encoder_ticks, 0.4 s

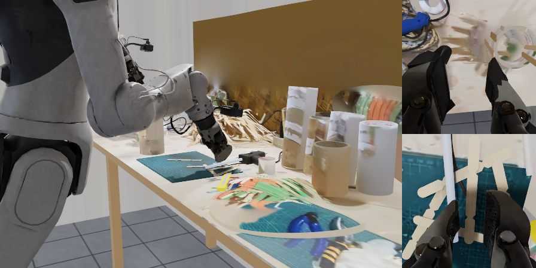R joints -71 -78 52 -97 -81 33 73, 418 -73 41, 46 6 -89, 12 -99 0, 21. L joints 47 18 -30 -116 -7 4 -31, 362 467 235, 50 -5 -87, -10 -100 0, 28. Camera -192 -1137 341, 45 88 -19, 89 -46 -2
1242,1156,2640,941,1127,2420,2877,21,2583,2249,1704,725,1964,2097,1693,28

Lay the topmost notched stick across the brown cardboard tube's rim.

1257,1141,2643,968,1123,2435,2901,20,2583,2249,1704,725,1964,2097,1693,28
